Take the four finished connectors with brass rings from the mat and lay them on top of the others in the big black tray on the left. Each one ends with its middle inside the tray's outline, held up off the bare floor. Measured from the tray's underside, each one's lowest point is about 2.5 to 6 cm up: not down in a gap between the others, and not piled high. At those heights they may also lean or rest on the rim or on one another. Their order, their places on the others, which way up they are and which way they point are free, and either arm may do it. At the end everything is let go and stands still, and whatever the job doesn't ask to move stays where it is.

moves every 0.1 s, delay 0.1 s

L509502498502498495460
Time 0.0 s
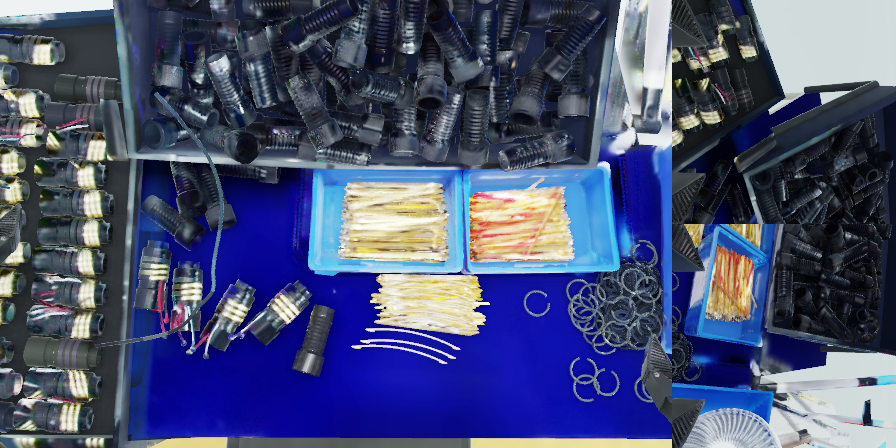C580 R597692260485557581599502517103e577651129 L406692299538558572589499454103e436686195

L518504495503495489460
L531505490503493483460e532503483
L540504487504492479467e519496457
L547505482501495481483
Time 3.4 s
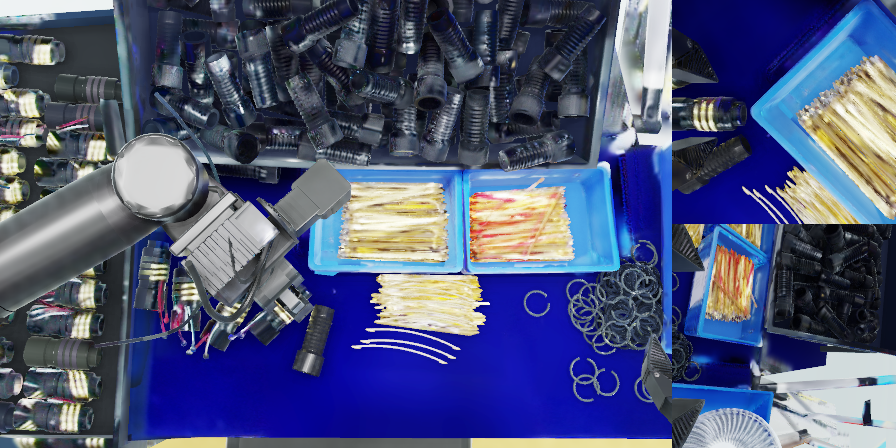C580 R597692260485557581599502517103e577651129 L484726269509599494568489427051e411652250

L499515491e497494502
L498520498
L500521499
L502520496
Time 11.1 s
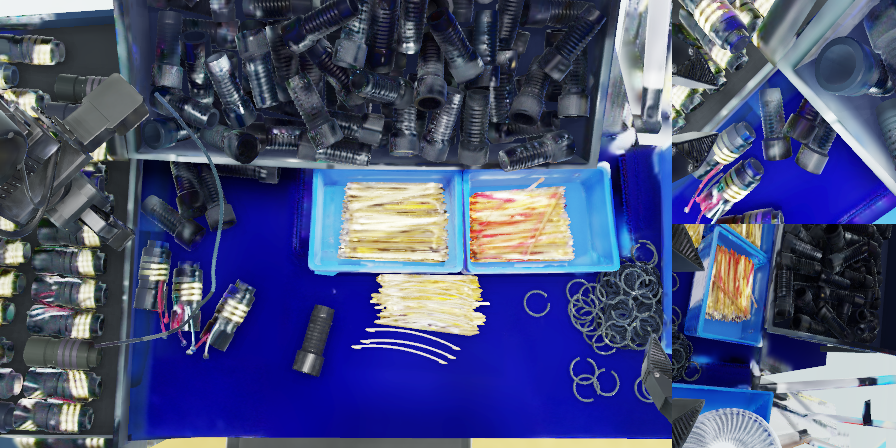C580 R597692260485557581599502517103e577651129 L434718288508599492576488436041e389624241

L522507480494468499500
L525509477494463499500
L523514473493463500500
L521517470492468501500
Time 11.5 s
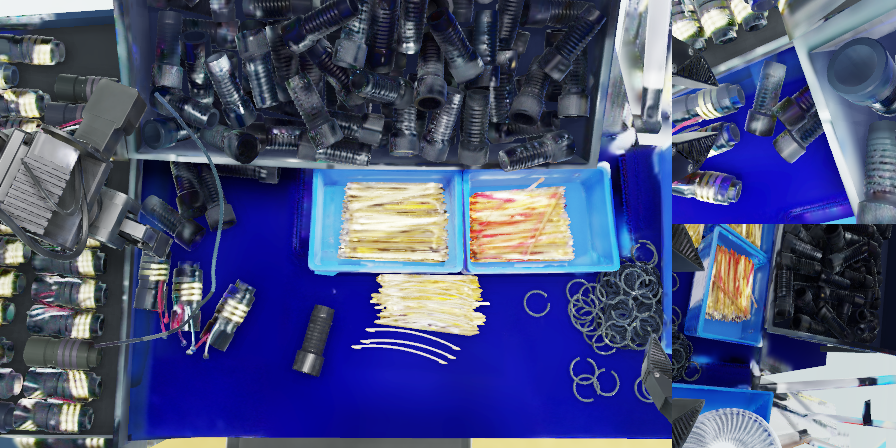C580 R597692260485557581599502517103e577651129 L444720282515599491596484477041e388627237

L517518475494481500500
L514518482497489500500
L508511490498494500500
L503505493
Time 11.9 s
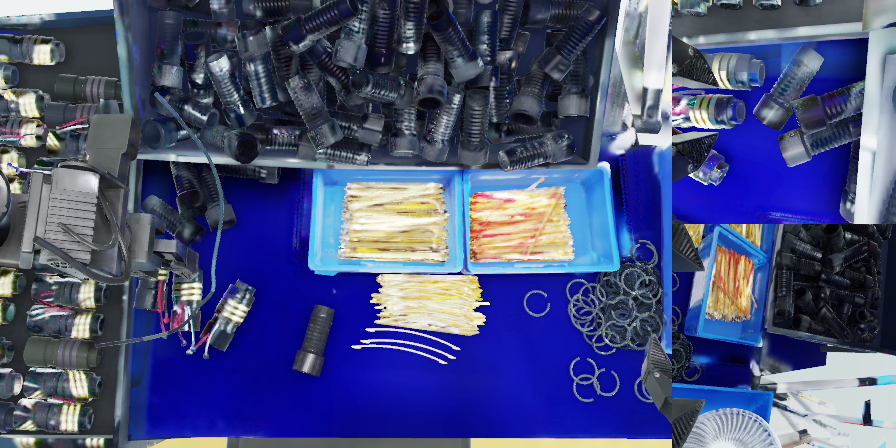C580 R597692260485557581599502517103e577651129 L450726275516598490599483498041e385628233

L500501498
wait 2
L501506498
L501511498
L502513498
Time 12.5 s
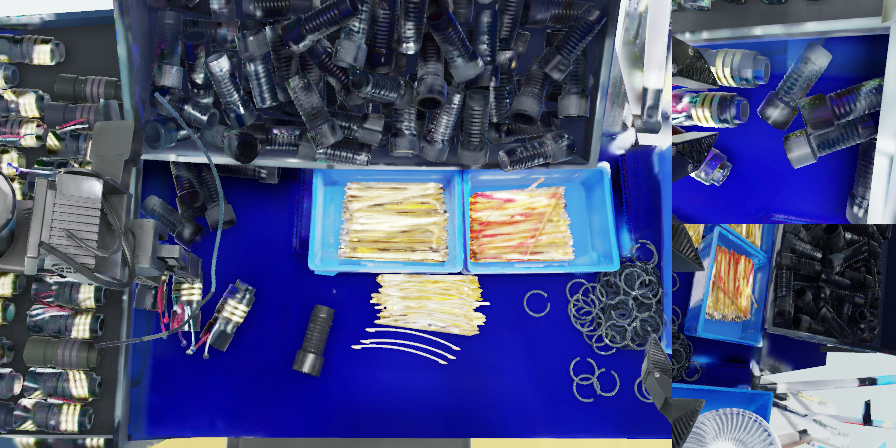C580 R597692260485557581599502517103e577651129 L450728274516598489599483498041e386629233

L502512498
L504512498
L504512498
L507511498
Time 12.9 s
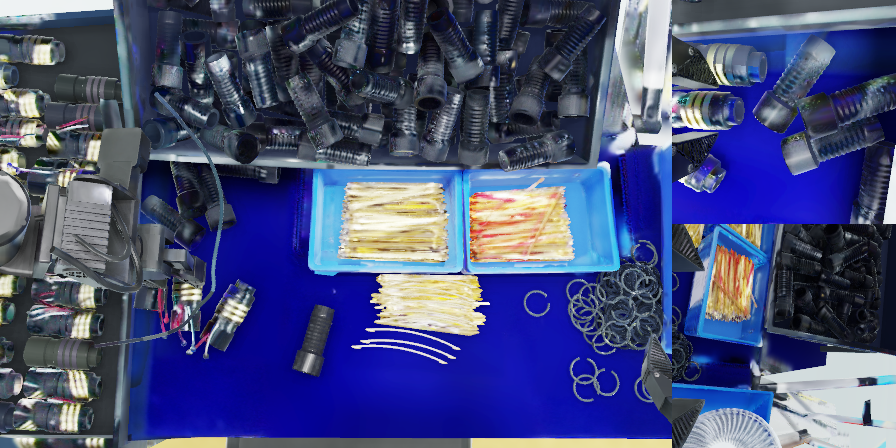C580 R597692260485557581599502517103e577651129 L451733274516598489599483498041e387631234

L508510498
L510509498
L509509498
L509509499
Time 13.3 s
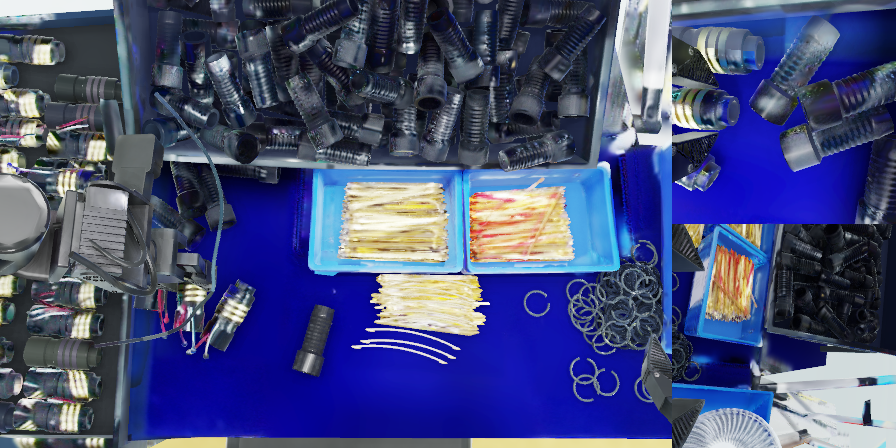C580 R597692260485557581599502517103e577651129 L454736273516598489599483498041e388633235

L508509499
L505506499500501500460
L502502499500501500460
L501501499500500500461
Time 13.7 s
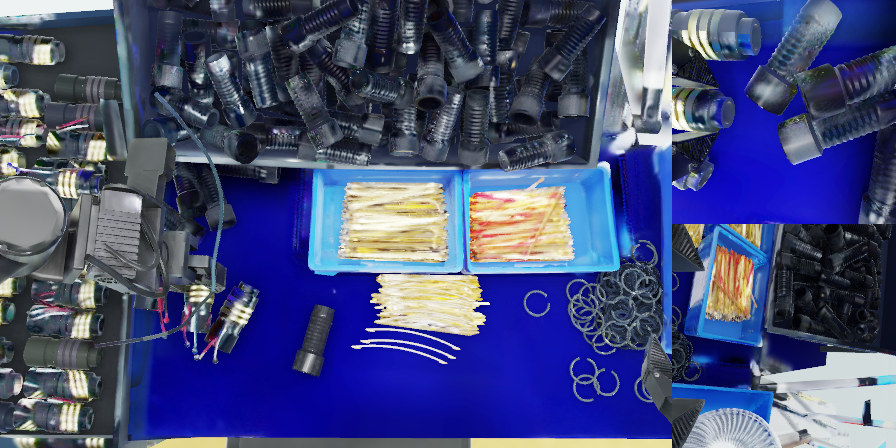C580 R597692260485557581599502517103e577651129 L456738273516598489599483498039e389635236

L501501499500500500461
L500501499500500500461
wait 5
L497490503
L493479506
L478470521501505500490
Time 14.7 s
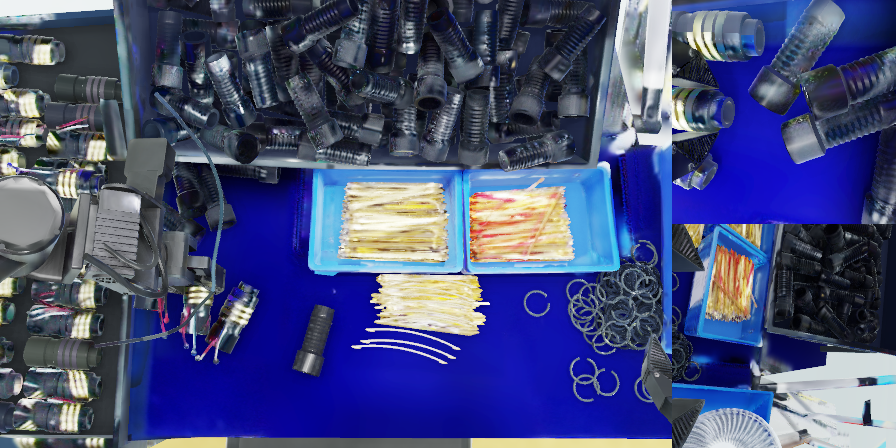C580 R597692260485557581599502517103e577651129 L455735273516598488599483498039e389633237

L466468532502510501490
L460468533504516502490
L463468524505523502490
L468470515505528502490
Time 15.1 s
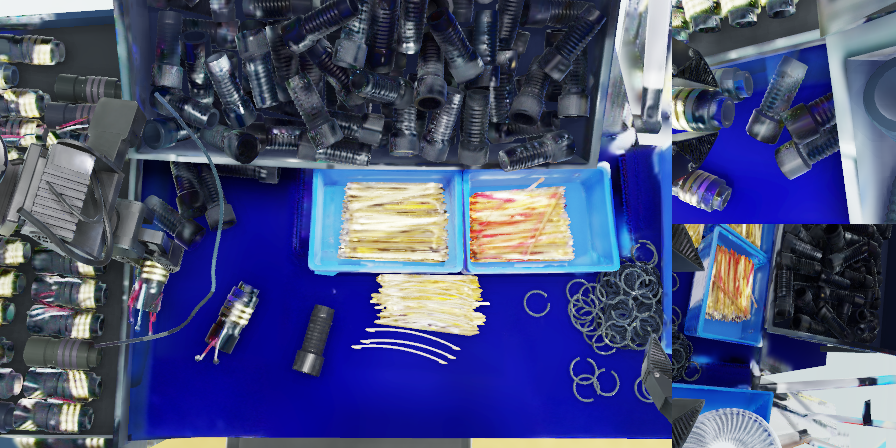C580 R597692260485557581599502517103e577651129 L440724281511598486595486472039e389628239

L472471510505531502490
L479477506504530502490
L484481504503529501490
L487489501503527501490
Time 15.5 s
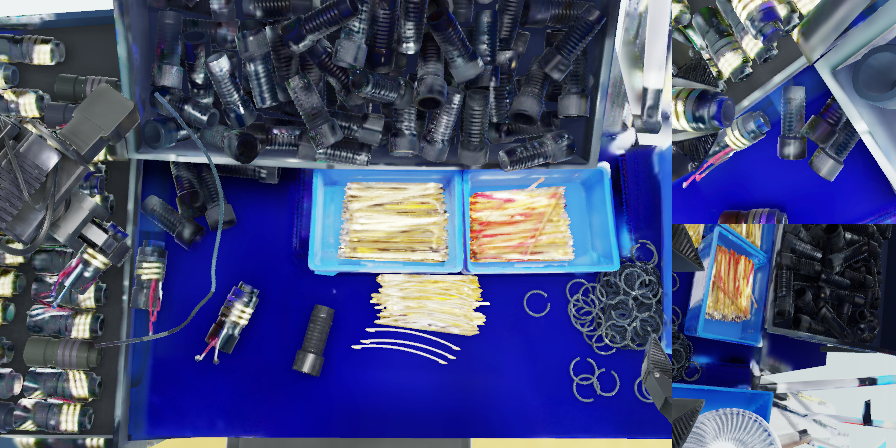C580 R597692260485557581599502517103e577651129 L430716283503599488576490435039e388624240

L481492501503528502490e489478487
L480495500503530503490e488479483
L480497499503531503490e487481479
L481506499503537503490e487488475
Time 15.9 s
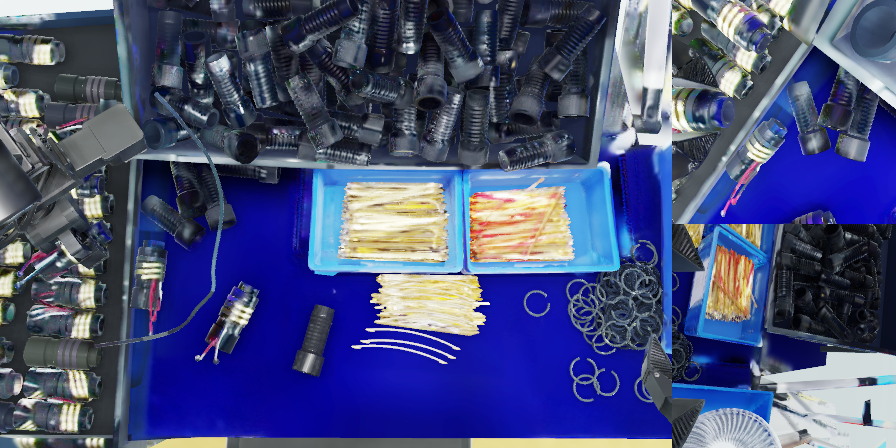C580 R597692260485557581599502517103e577651129 L423716285497600493549495413039e385619236

L481514499503541503490
L484523496502539504490
L487527494501534504490
L493525494499517502490
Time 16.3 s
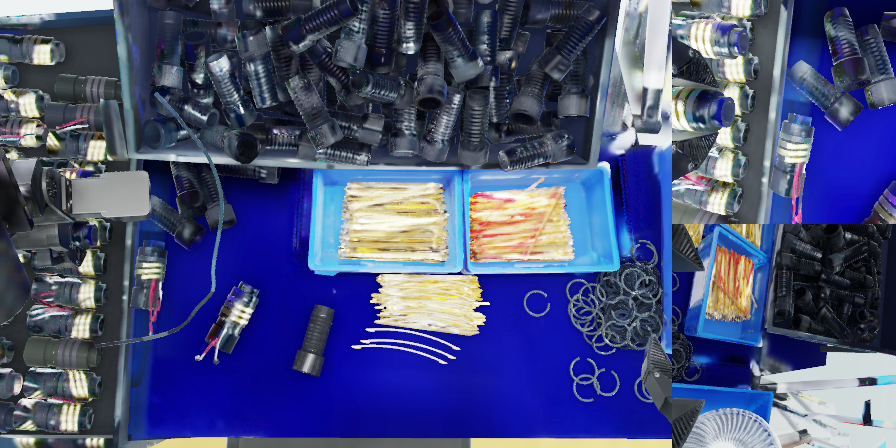C580 R597692260485557581599502517103e577651129 L418723286490600501496501400039e382618229

L494521498500504501490
L498512500500501500514
L500505498499500500511
L500501500500500500510
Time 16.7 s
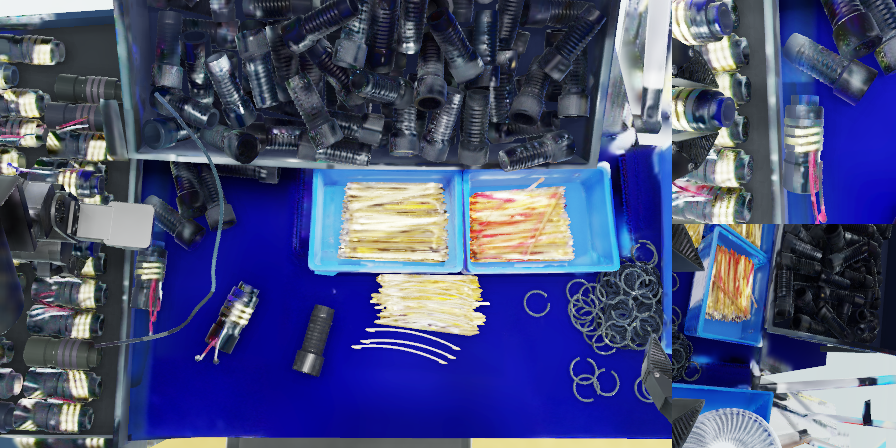C580 R597692260485557581599502517103e577651129 L417729285490599501493501400046e382619228

hold
hold
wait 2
L503488499500499500500
L506477498500498500500
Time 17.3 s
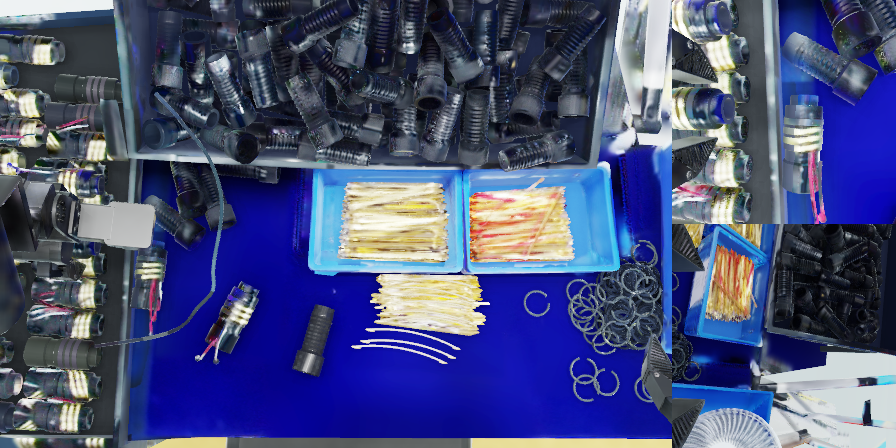C580 R597692260485557581599502517103e577651129 L417728284489599500493500400049e382618229

L513477500504484499500
L516483499507470499500
L518491498507471499500
L516496499506474500500
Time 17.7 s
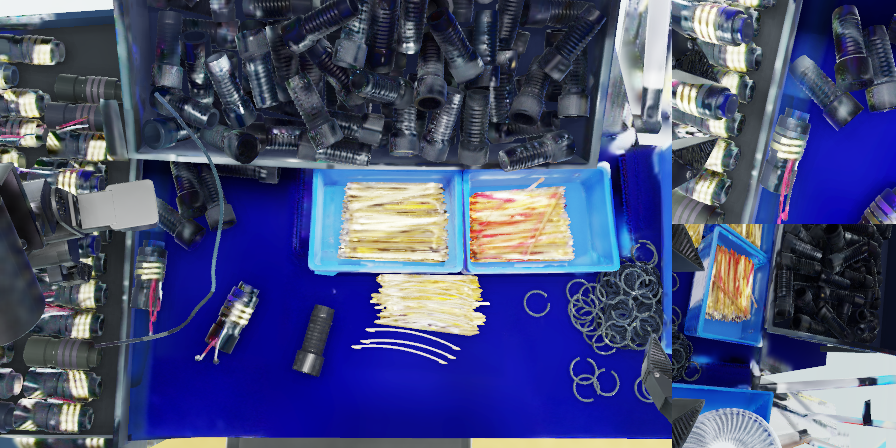C580 R597692260485557581599502517103e577651129 L421721283490599505528507404049e383619230

L513499498505475499500
L511501498505474499500
L509503497505471499500
L510504496505469499500e503515501
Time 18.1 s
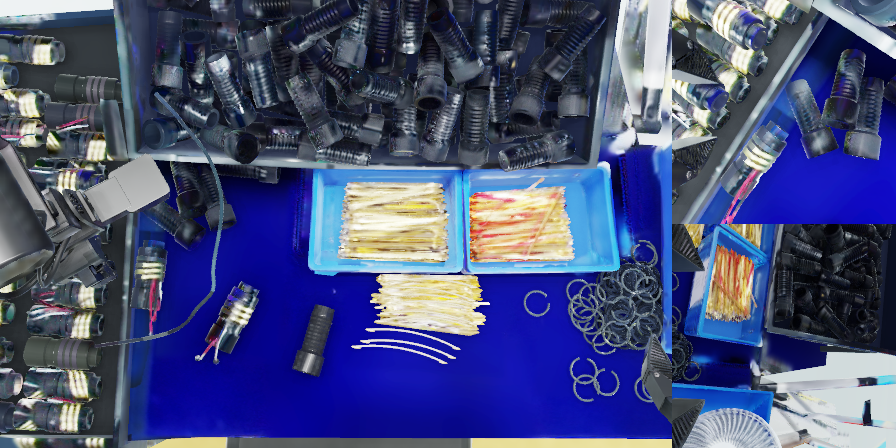C580 R597692260485557581599502517103e577651129 L425721282489599508557513419049e385623234

L511506496506461499500e499513494
L510508495507455499500
L506511491507453500500
L501515486505456500500
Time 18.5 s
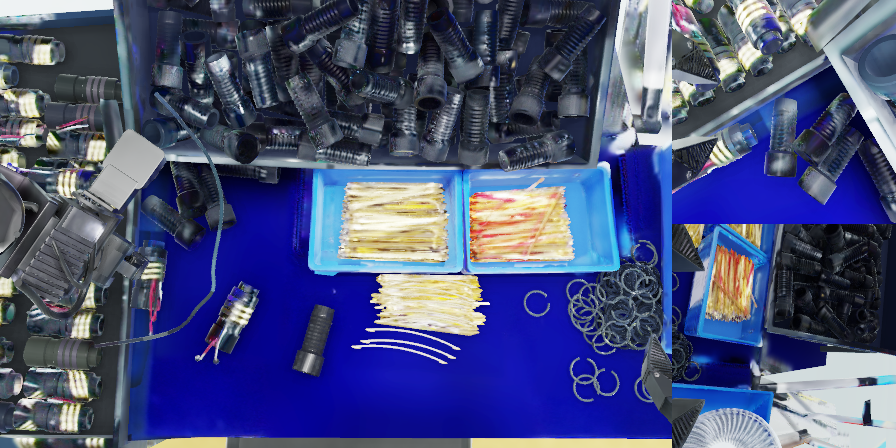C580 R597692260485557581599502517103e577651129 L431723283486598514591518463049e384626232

L501517486502472499500
L501516490501484499500
L501509495500492500500
L501503495
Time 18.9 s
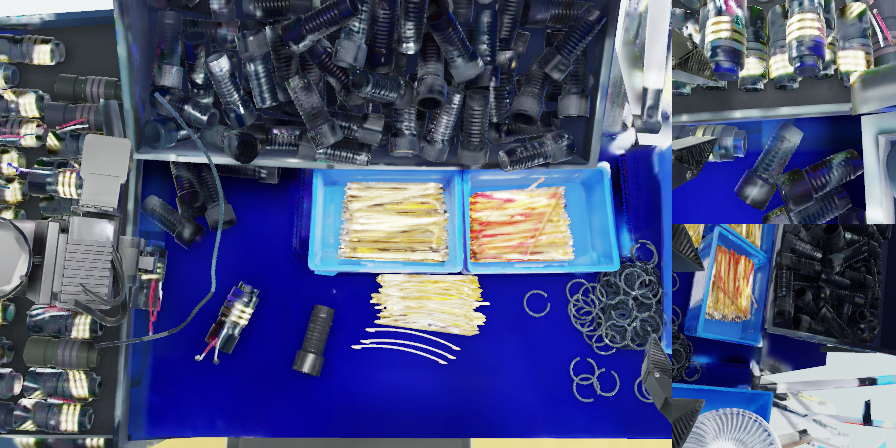C580 R597692260485557581599502517103e577651129 L431728280483598512598518492049e383627228

hold
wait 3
L501502499
L501503497500501500500
L501504496
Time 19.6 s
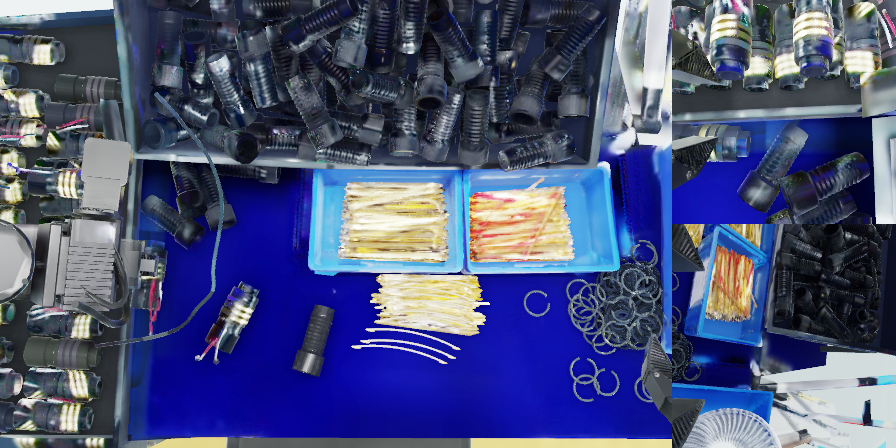C580 R597692260485557581599502517103e577651129 L431729279483598512598518492049e383628228

L501503496
L500503497
L499504498
L499505499
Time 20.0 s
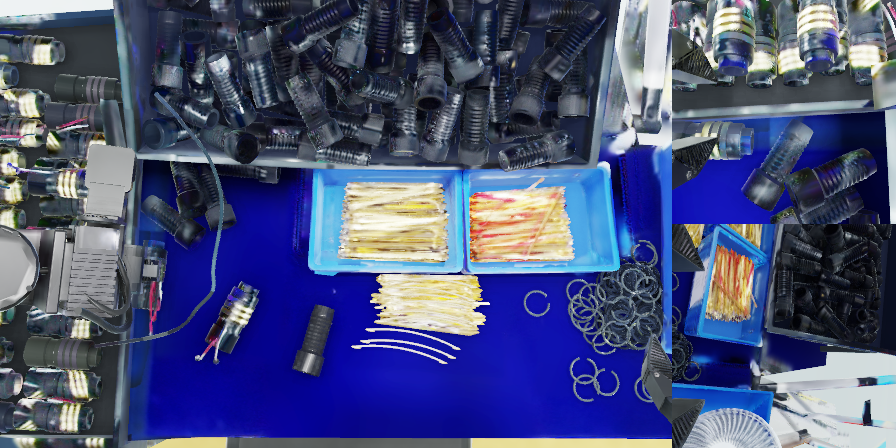C580 R597692260485557581599502517103e577651129 L432730278483598512598518491049e383628227

L499503499
L499504500
L500505500
L500504500
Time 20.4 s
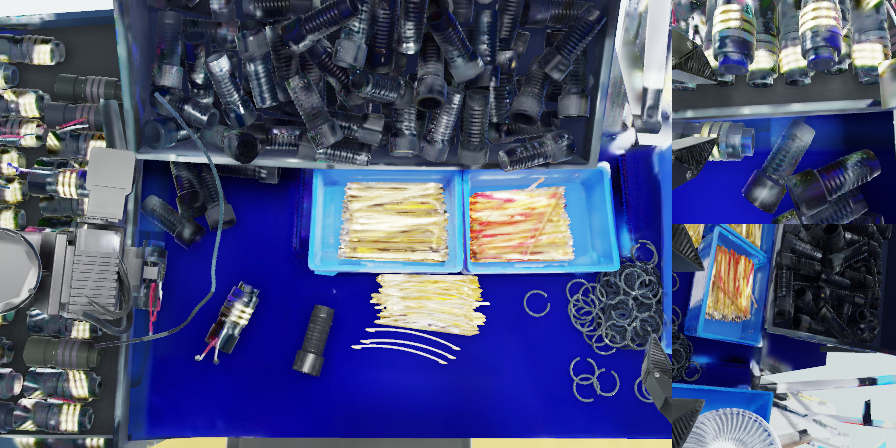C580 R597692260485557581599502517103e577651129 L431731278483598512598518492049e383628227

L500500500
hold
L500499500
L500498500
hold
L503500501
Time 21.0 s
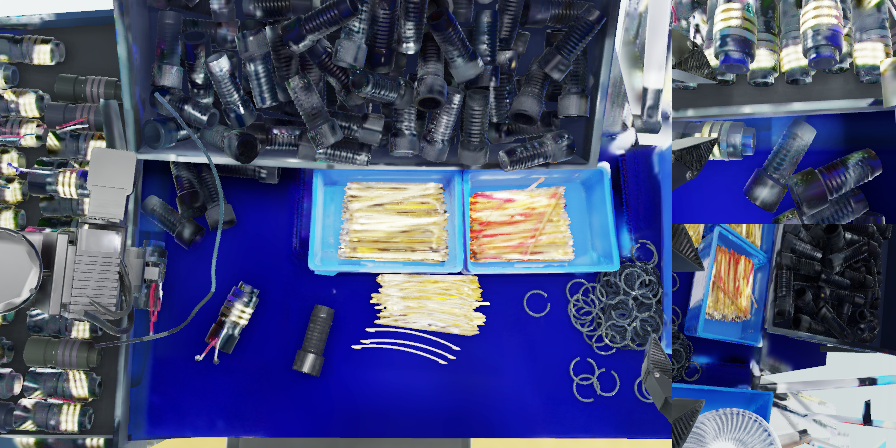C580 R597692260485557581599502517103e577651129 L432731277483598511598518492050e383629228

L507502501501502499500
L512502500
L514501498
L516500498
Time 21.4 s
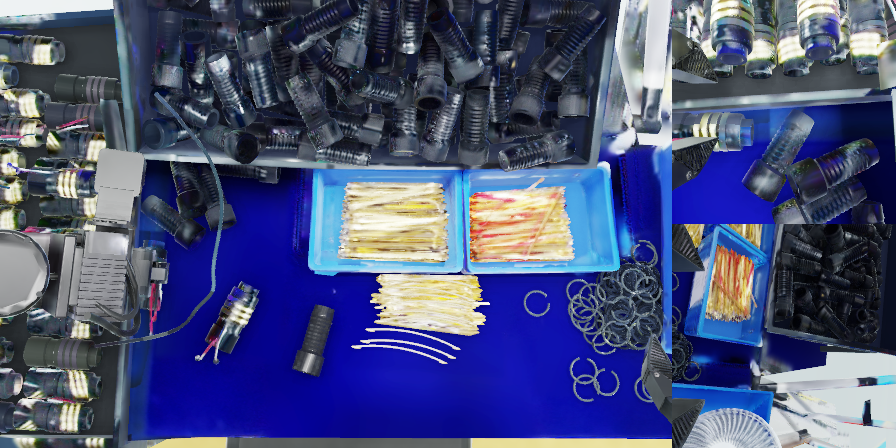C580 R597692260485557581599502517103e577651129 L434731278484598513598517491050e384629228

L517500498
L516494501499500495500
L514487504499500490500
L504488508501500494500
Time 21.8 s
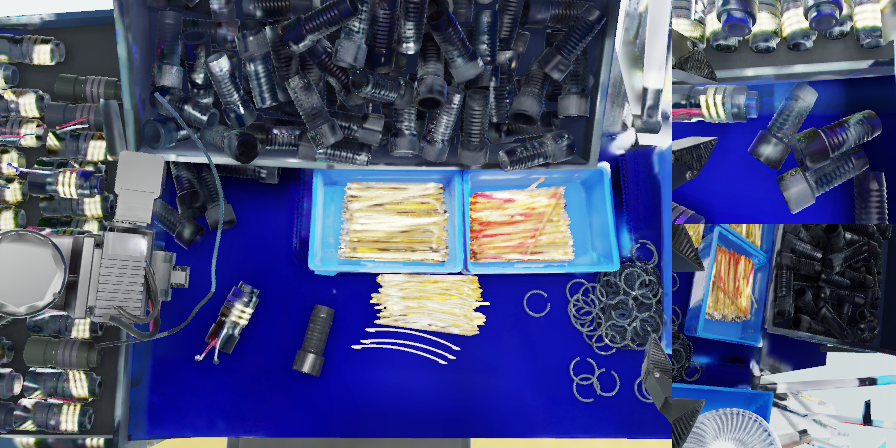C580 R597692260485557581599502517103e577651129 L442729277491599511599510490050e385631230

L498494506
L499499502
L499499501
L499499502
L499499502
L499499501
L499499501
hold
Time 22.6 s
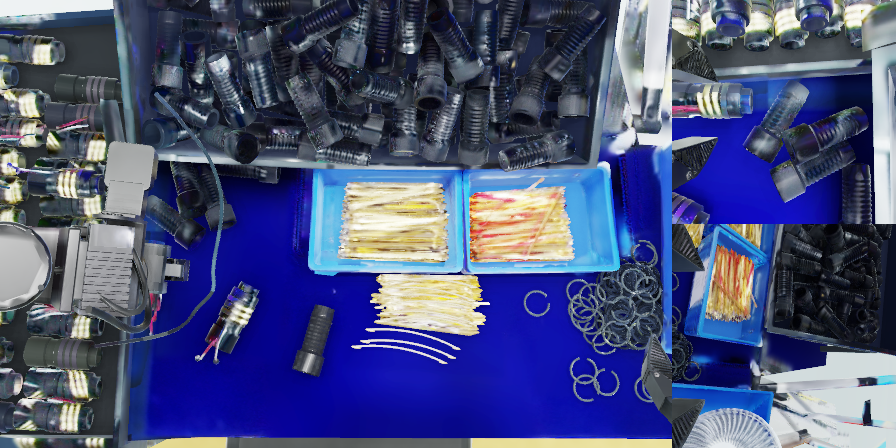C580 R597692260485557581599502517103e577651129 L442728278492599512599509490050e384629229

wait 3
L499506502
L497513505
L498516502
L500516497
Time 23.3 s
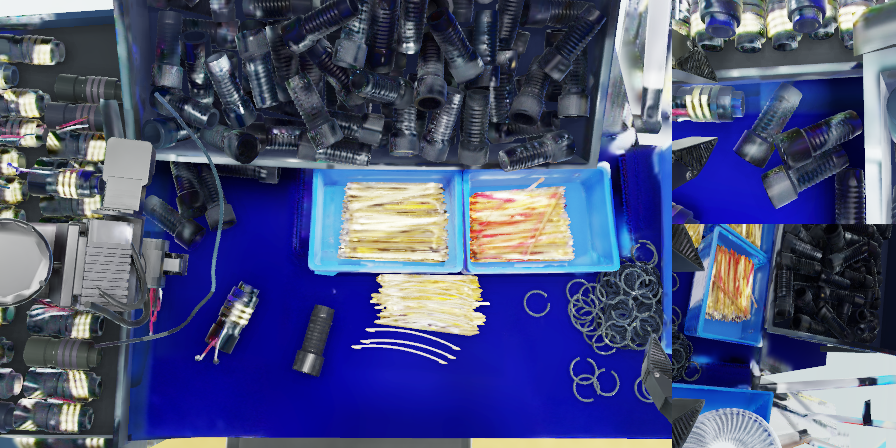C580 R597692260485557581599502517103e577651129 L441731280492599513599509490050e384630230

L505510496
L509504497
L513501497
L515500496
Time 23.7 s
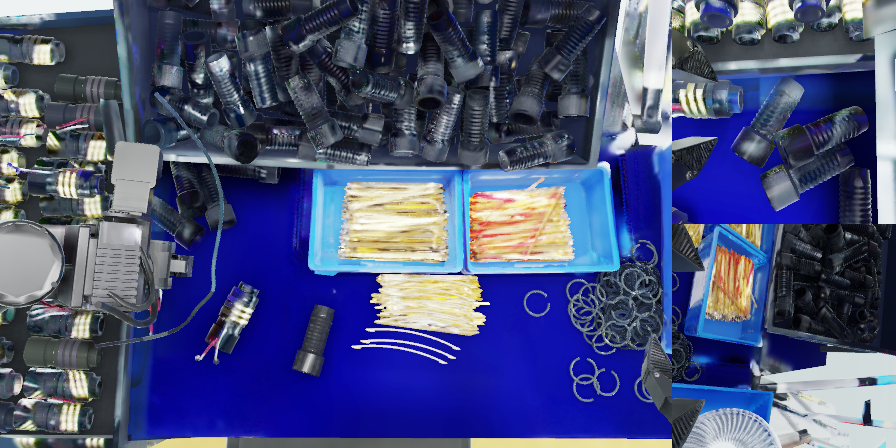C580 R597692260485557581599502517103e577651129 L443733280492599512599509490050e386632231

L511497496
L506494497
L493489498
L483485498
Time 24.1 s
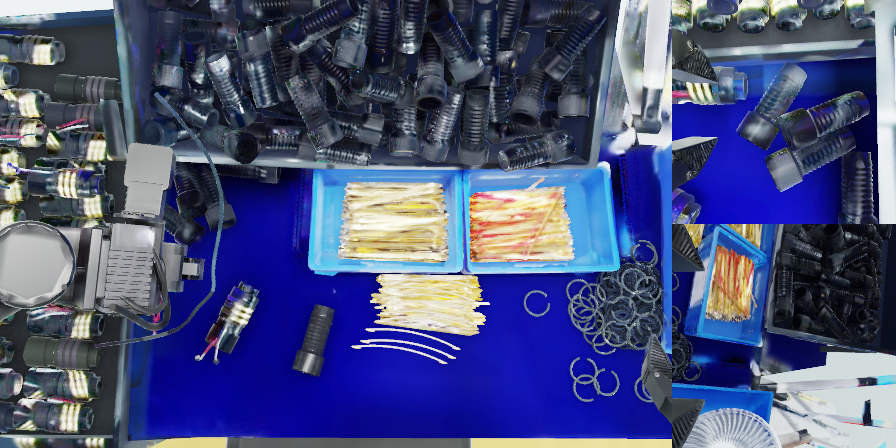C580 R597692260485557581599502517103e577651129 L445731278493599511599509489050e386632231

L486490499
L495496500
hold
hold
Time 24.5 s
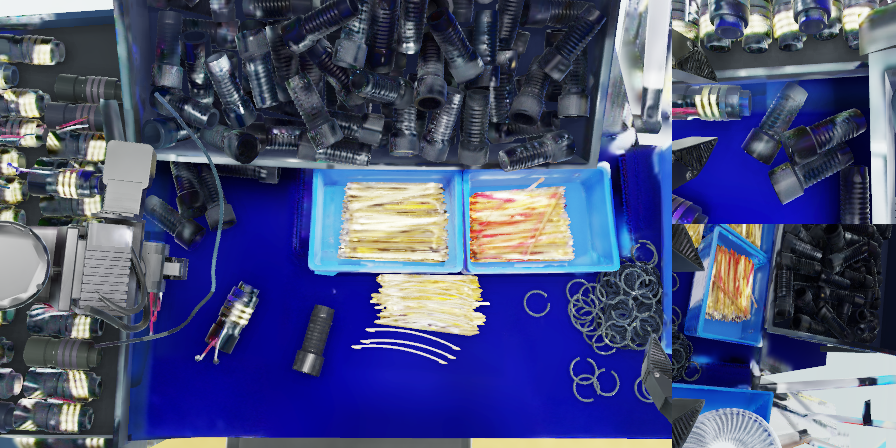C580 R597692260485557581599502517103e577651129 L441728278492599512599509490050e384629230

hold
L499502502494498499494
L496504505489496499494
L496503511491496500495
L498505510493498501500
L499507508493499502500
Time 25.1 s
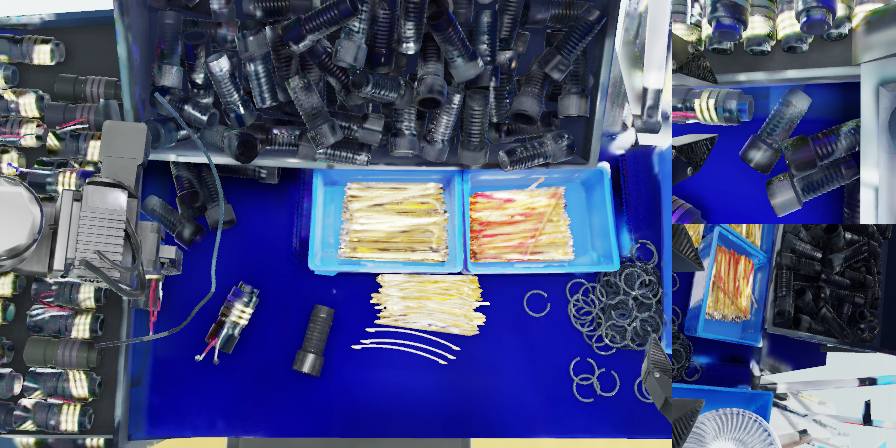C580 R597692260485557581599502517103e577651129 L440729280492600497599508493044e387631235

L500507506494499502500
L501508504497500504500
L501509502498500505500
L502508499498500503500
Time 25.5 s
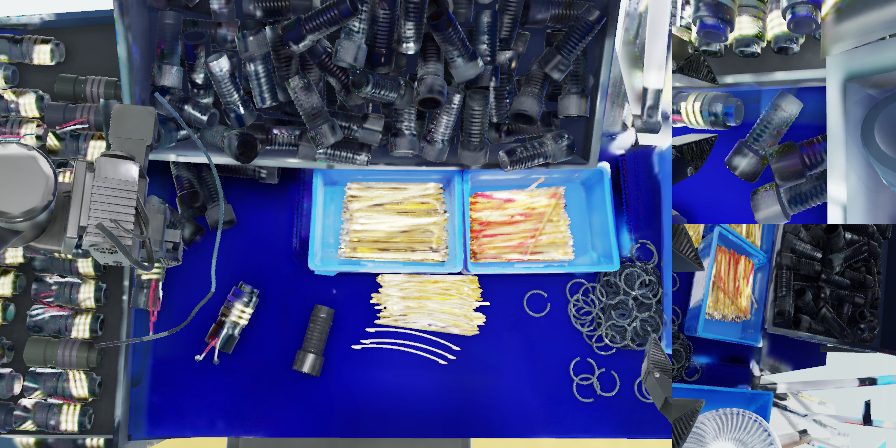C580 R597692260485557581599502517103e577651129 L440732282487599492599513494044e391634240

L501508499499500503500
L500509499500500504500
L502509498
L502509498
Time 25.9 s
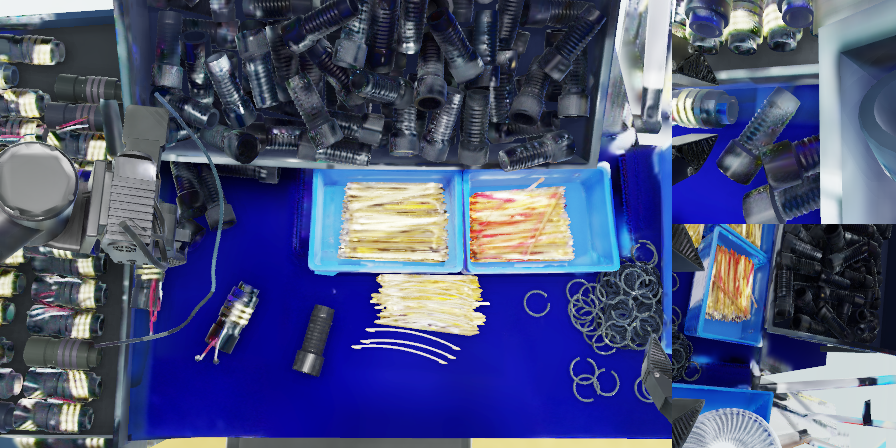C580 R597692260485557581599502517103e577651129 L440734282483598492598516494044e393636242

L501508498e503498506
L503507498e503496506
L502504500499500499500
L503504500
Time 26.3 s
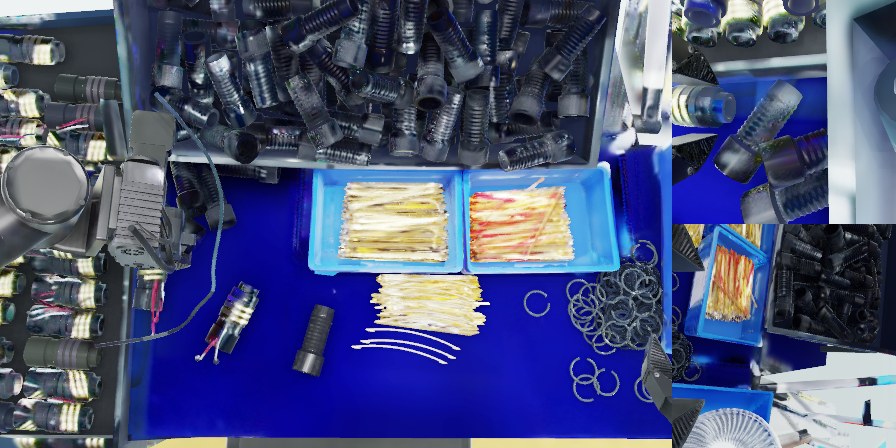C580 R597692260485557581599502517103e577651129 L441737281484598491599515494044e394635243

L502504499500500498500
L503504499
L500503498500500499460
L500502498499500499460
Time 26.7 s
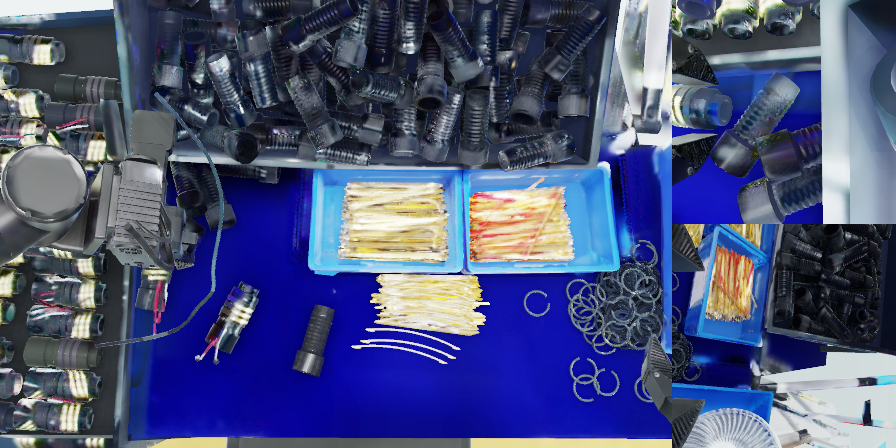C580 R597692260485557581599502517103e577651129 L442738282486599491599513494040e394635243

L500501498499500500461
L500501499500500501461
L500501500500500500461
hold
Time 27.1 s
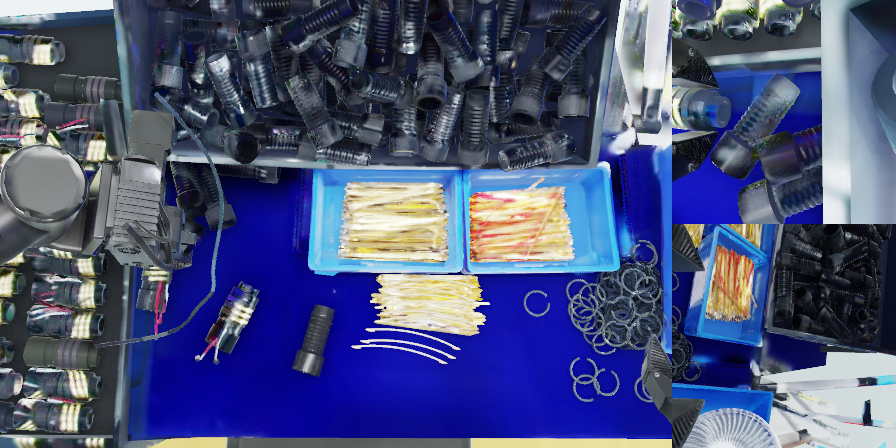C580 R597692260485557581599502517103e577651129 L442738281487599491599513494039e394635243

hold
hold
hold
L500493500500497495490
L499485500499495490490
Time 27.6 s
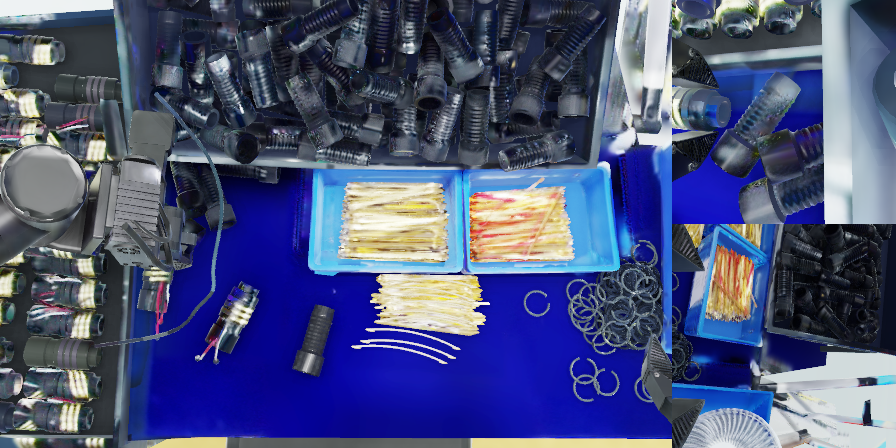C580 R597692260485557581599502517103e577651129 L443737281490599490599509495039e393634242

L492473510500495484490
L490465520501496479490
L480461519504507484490
L476462513507518490490
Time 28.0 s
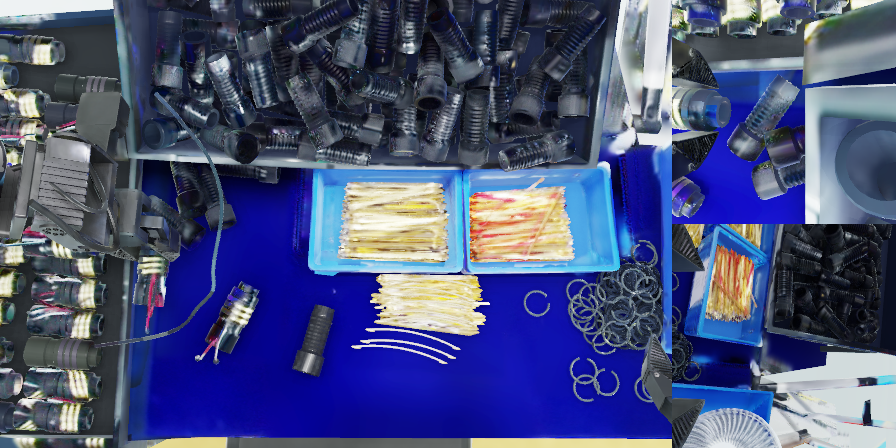C580 R597692260485557581599502517103e577651129 L440725284516598489598484492039e388628237

L478471499508526496490
L479479488509530501490
L484487480508533503490
L486492481507534504490
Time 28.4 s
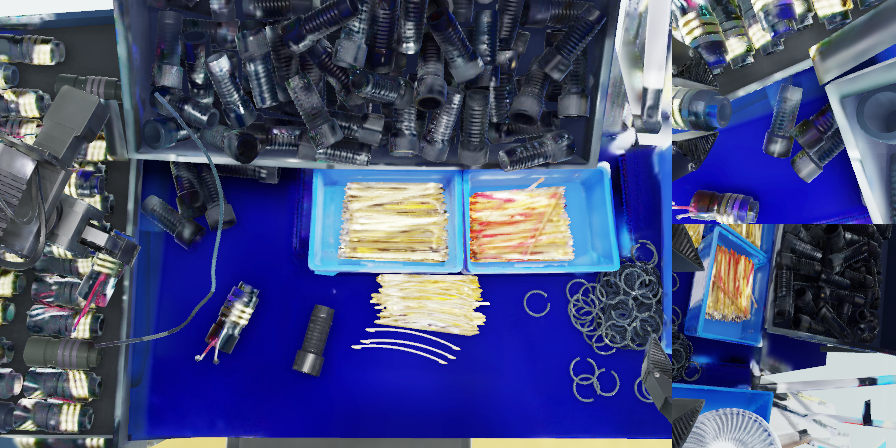C580 R597692260485557581599502517103e577651129 L431717281513599493585485450039e384623232

L488497480506535505490
L488500480505535506490
L488503478503535506490
L489505479502535506490
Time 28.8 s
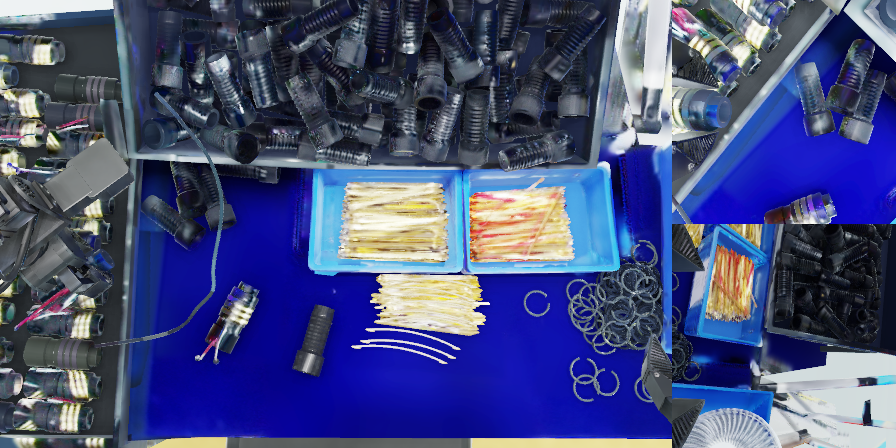C580 R597692260485557581599502517103e577651129 L425717275503600497554496416039e381620225

L488508477501538507490
L486512474500541508490e492497467
L486517473499539508490e493497469
L485522470497537508490e495497473
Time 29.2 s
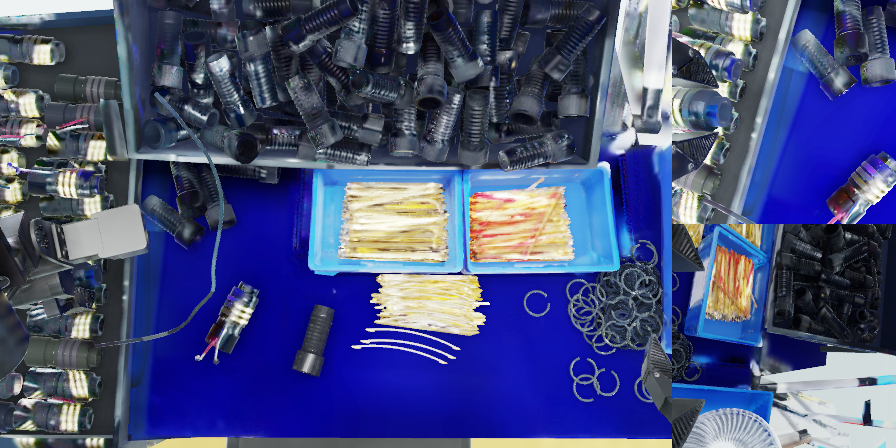C580 R597692260485557581599502517103e577651129 L421720272494600503512504401039e378619217

L488525472496522505490e497499484
L491523480496504501490
L495512495499499500514
L499505498500500500511
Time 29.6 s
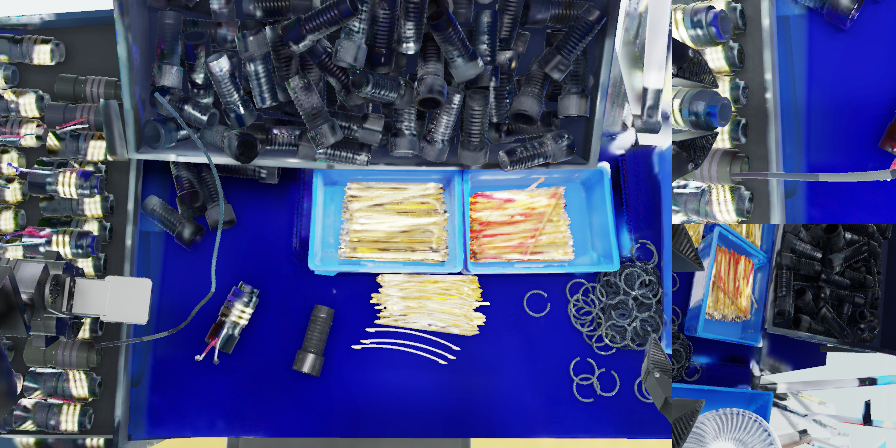C580 R597692260485557581599502517103e577651129 L417728265490599501493500400039e377619213

L501501499500501500510
hold
hold
hold
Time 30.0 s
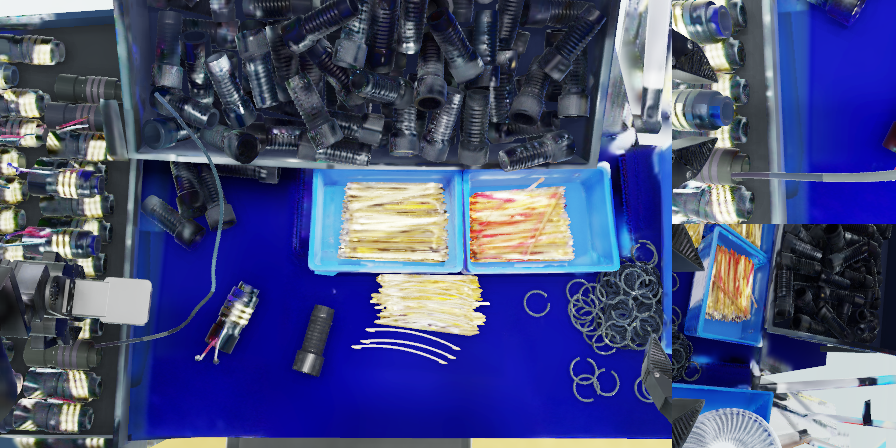C580 R597692260485557581599502517103e577651129 L417728265490599501492500400050e377619213

hold
L503489500
L504478500
L514477507496490496500
L525483510491481492500
L532492521491477490500
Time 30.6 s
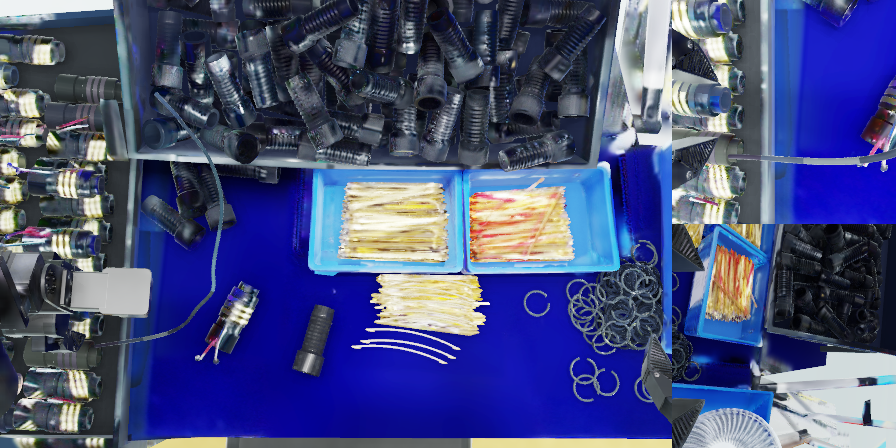C580 R597692260485557581599502517103e577651129 L423722263497599490506490401050e378619216

L532500524490475489500
L530504524488474488500
L529505522488474488500
L529505515487473488500
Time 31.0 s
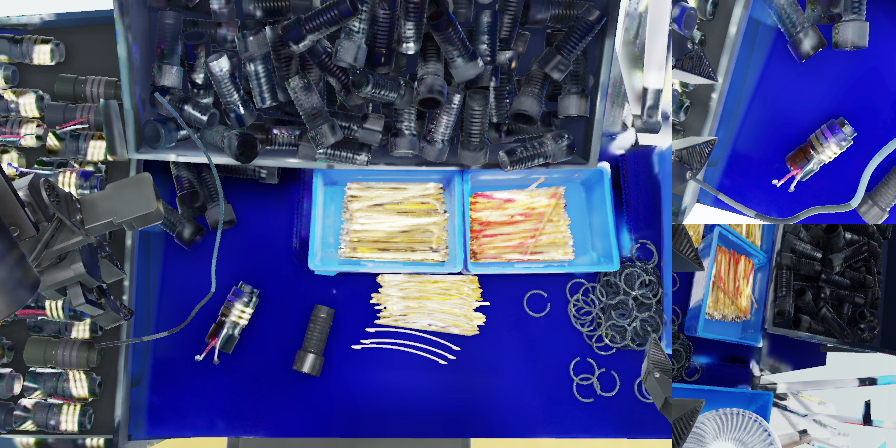C580 R597692260485557581599502517103e577651129 L437723269521594474539468413050e383625229

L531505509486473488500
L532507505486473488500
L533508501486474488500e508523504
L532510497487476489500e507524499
